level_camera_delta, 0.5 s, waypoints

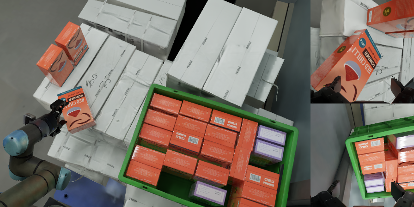R 365 841 -50, 23 88 41, -87 -1 50, 88. L -381 1141 396, 27 73 64, 24 -69 68, 87. Camera 1271, 0 93 36, 100 0 0

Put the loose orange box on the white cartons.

R500500500500500500501 L455588475549537475499
